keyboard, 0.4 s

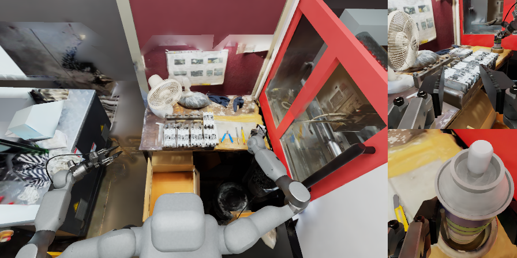R 491 1185 790, 37 64 67, 88 -1 -48, 53. L -390 1001 535, 79 7 61, 61 0 -79, 37. Camera 1283, 2 83 56, 100 -3 0

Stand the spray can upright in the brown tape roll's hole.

R> r1 z27
